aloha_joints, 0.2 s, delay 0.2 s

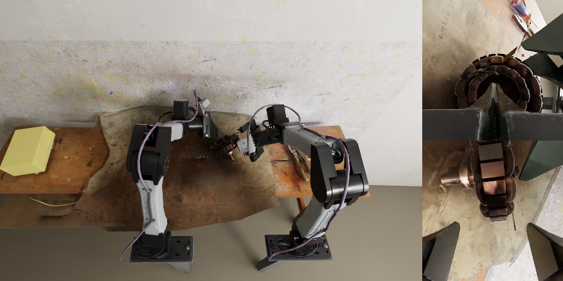R joints 9 101 61 -22 -46 -109, 391 -72 89, 23 76 -61, 67 34 66, 87. L joints -8 119 72 7 61 -10, 426 20 90, 24 -92 -31, -60 -39 70, 0. Camera -122 47 834, 57 1 -82, -1 -100 -2
[-0.133, 2.078, 1.255, 0.118, 1.072, -0.182, 0.00, 0.150, 1.755, 1.071, -0.386, -0.800, -1.910, 1.00]

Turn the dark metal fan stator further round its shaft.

[-0.131, 2.073, 1.248, 0.093, 1.066, -0.189, 0.00, 0.176, 1.831, 1.115, -0.369, -0.814, -1.934, 0.95]
